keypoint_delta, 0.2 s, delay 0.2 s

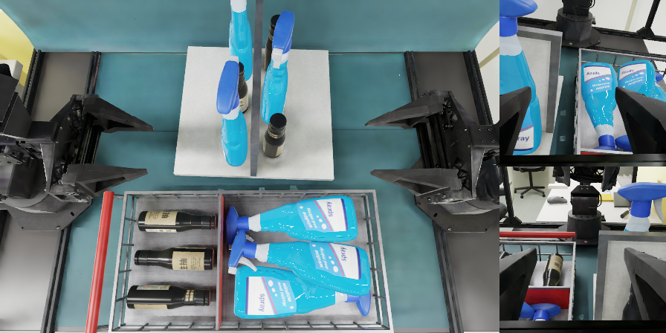R 180 371 134, -100 -4 -2, -2 -1 100, 64. L -164 394 141, 99 10 0, 2 -13 -99, 64. Camera 688, 0 96 28, 100 0 0

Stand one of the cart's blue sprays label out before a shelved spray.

R500500500 L526475513504519518481560505
